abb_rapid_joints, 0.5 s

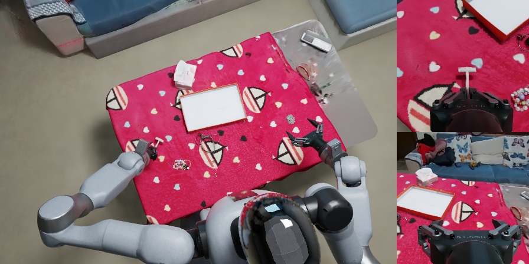R joints -121 72 71 135 19 -32 -36, 306 -344 238, 79 20 -58, 27 -96 3, 102. L joints -15 -22 103 -105 -78 19 -6, 400 266 40, 33 -27 -90, -65 -76 0, 6. Camera 100 126 1479, 22 -5 -97, -25 -97 0
T_ROB_R: MoveAbsJ [-120.6,71.9,71.0,135.3,19.1,-32.0,-36.4], vmax, fine, tool0;
T_ROB_R: g_MoveTo 101.8;
T_ROB_L: MoveAbsJ [-14.9,-21.6,102.5,-105.1,-78.0,19.4,-6.5], vmax, fine, tool0;
T_ROB_L: g_MoveTo 6.0;

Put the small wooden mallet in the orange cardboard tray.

T_ROB_L: MoveAbsJ [-16.1,-20.6,102.2,-106.5,-77.9,20.6,-6.3], vmax, fine, tool0;
T_ROB_L: g_MoveTo 0.0;
